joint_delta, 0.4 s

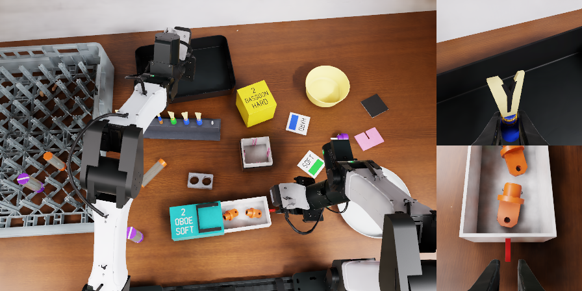R joints -2 85 33 -42 -42 -96, 184 -142 42, -3 67 -74, 100 6 1, 15. L joints -16 140 104 -2 -2 0, 622 73 62, 76 -20 -62, -26 -96 -1, 13. Camera 21 11 915, 36 -2 -93, -8 -100 -1

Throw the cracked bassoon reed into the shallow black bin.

R500500500500500500501 L502501488499511505487
